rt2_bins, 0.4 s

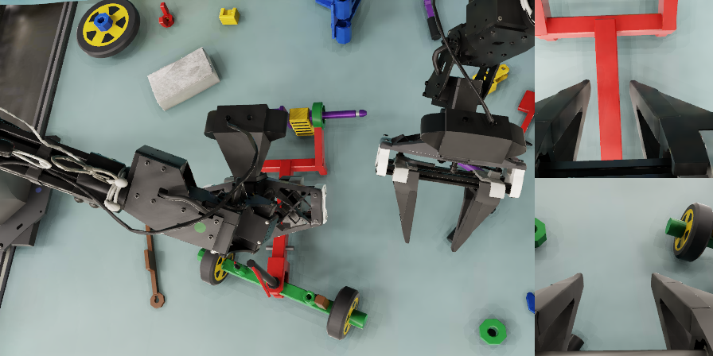R -76 -208 92, -83 19 -53, 10 98 19, 46. L -20 -16 61, 48 1 -88, 1 -100 -1, 26. Camera -244 -205 707, 34 29 -89, 10 -96 -27

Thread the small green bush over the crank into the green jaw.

0 106 97 108 108 133 154 79 124 133 139 133 124 130 153
